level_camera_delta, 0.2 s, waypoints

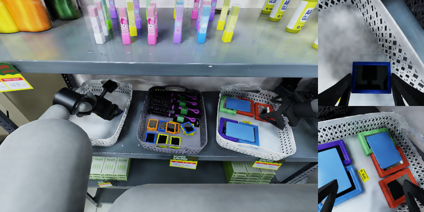R 399 418 394, -38 67 64, 69 -26 68, 86. L -196 502 463, 35 79 51, 82 0 -57, 51. Base. Camera 547, 0 72 70, 100 0 0

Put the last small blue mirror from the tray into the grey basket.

R500500500500500500501 L500495500500500499483 B500500500
